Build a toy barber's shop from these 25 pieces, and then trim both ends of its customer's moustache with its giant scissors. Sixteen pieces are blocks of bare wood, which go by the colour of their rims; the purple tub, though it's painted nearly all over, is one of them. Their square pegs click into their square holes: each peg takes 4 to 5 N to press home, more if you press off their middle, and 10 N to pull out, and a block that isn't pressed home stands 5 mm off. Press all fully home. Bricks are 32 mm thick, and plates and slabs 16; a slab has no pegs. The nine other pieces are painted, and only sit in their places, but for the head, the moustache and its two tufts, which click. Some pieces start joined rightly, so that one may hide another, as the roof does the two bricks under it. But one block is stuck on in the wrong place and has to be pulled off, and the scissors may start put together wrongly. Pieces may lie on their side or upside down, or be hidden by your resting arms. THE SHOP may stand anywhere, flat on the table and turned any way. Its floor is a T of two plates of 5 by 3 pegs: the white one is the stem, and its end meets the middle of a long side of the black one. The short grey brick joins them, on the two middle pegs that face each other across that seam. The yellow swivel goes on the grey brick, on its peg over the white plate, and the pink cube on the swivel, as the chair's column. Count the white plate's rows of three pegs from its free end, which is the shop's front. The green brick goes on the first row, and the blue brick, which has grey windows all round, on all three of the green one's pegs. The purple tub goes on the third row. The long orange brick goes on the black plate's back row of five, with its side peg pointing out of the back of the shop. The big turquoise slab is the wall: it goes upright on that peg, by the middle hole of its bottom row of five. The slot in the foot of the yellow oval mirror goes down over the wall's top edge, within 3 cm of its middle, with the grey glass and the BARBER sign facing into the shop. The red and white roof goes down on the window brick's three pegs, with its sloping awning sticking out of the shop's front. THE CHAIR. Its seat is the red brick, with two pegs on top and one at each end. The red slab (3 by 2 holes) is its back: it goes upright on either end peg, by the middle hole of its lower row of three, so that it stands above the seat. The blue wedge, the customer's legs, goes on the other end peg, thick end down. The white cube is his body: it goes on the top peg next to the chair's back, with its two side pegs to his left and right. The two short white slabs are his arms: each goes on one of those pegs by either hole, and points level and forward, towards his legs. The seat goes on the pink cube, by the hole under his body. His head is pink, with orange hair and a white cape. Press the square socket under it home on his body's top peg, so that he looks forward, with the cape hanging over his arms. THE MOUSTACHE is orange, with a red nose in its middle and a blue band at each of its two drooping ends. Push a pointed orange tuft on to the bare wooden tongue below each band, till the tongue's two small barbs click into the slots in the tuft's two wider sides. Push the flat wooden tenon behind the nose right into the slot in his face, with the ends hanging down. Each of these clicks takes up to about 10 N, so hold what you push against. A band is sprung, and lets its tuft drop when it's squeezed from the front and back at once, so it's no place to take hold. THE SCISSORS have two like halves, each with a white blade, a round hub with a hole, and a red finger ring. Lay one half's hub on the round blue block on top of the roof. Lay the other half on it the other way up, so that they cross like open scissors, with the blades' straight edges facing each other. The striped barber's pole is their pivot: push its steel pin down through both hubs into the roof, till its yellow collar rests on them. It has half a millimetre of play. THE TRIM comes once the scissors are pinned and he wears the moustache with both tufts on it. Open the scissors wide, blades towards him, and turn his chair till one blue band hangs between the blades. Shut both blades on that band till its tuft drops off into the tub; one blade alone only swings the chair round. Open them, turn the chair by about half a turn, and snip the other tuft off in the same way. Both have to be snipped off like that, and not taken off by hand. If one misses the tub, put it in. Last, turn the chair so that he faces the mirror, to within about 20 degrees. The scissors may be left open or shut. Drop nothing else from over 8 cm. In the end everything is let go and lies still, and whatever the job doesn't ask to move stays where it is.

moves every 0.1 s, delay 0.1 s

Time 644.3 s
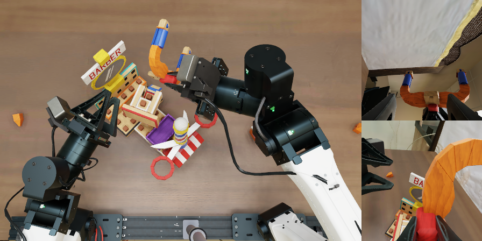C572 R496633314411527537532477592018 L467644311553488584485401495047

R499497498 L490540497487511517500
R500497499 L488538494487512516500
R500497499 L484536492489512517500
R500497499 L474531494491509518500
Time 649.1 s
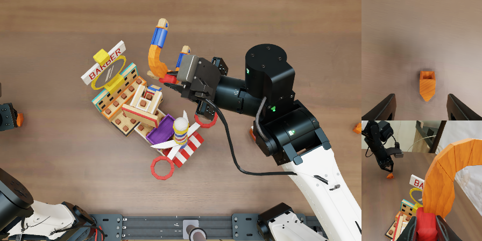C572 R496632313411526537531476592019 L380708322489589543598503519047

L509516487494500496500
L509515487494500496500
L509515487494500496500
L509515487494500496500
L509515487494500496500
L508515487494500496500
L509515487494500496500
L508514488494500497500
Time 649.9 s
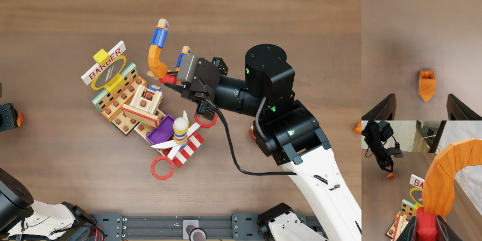C572 R496632313411526537531476592019 L380708322489589543598503518047

L507513488494500497500
L507513488494500497500
L507512489494500497500
L507512489494500497500
L507512489494500497500
L508512489495500497500
L508512489495500497500
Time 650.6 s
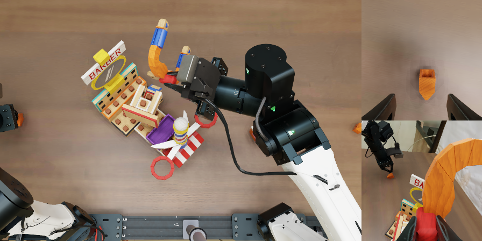C572 R496632313411526537531476592019 L381709321489590542598504519047

L507511490495500497500
L505509492496500497500
L505508493496500498500
L505507494497500498500
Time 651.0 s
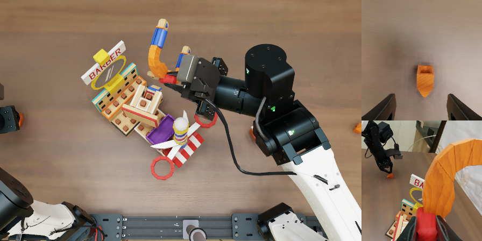C572 R496632313411526537531476592019 L381710320490591541598503519047

L504507494497500498500
L504507494497500498500
L504507494497500498500
L505507494497500498500
L504506494497500498500
L504506494497500498500
L504506494497500498500
L504505495497500498500
L503505495
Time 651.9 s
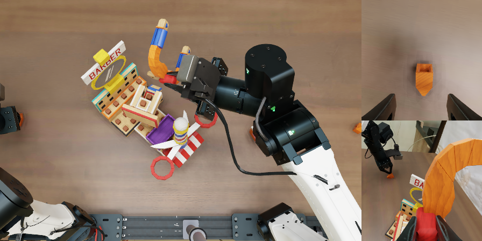C572 R496632313411526537531476592019 L382710320490591540598502519047

L503505495
L503504496
L502503496
L502503496
L502503496
L502503496
L502503497
L502503497
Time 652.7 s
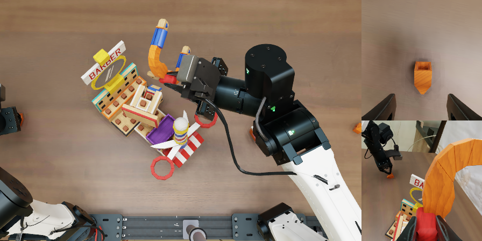C572 R496632313411526537531476592019 L382711320491592539598502519047

L501503498
L501502498
L501502498
L501501498
L501501498
L501510501499501500506
L501517504499501500506
L500518505
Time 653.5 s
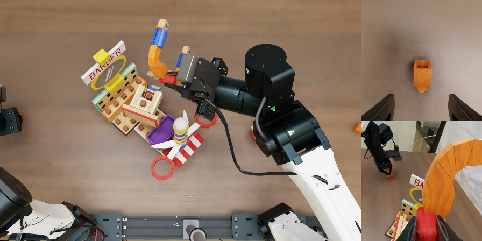C572 R496632313411526537531476592019 L382712319492592538598501519051

L500517506
L497512507
L497511507
L497511506
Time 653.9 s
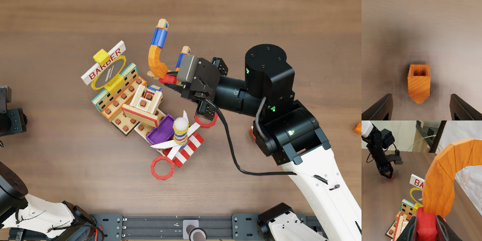C572 R496632313411526537531476592019 L383717320493593537598501517052

L498509505
L498508505
L499508506
L499509506
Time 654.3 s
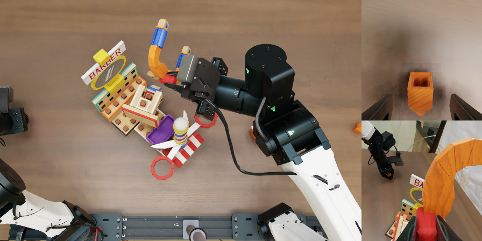C572 R496632313411526537531476592019 L382720322492593537599501517052

L499507504
L499504502
L499501501
hold
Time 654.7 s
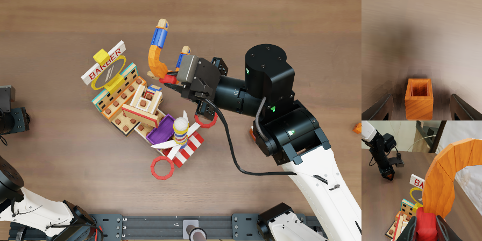C572 R496632313411526537531476592019 L382722323492593537599502516052

hold
L500501501500498500460
L500501501500498500460
L500501500500499500472
